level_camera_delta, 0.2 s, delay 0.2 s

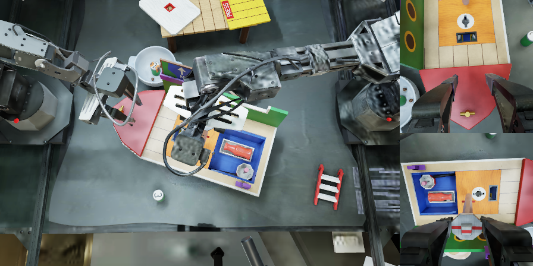R 19 614 213, 2 100 0, -94 2 35, 38. L -150 677 265, 63 75 -21, -32 0 -95, 35. Camera 825, 1 95 30, 100 -1 0

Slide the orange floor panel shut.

R477499506499500502489 L502504499500500501499
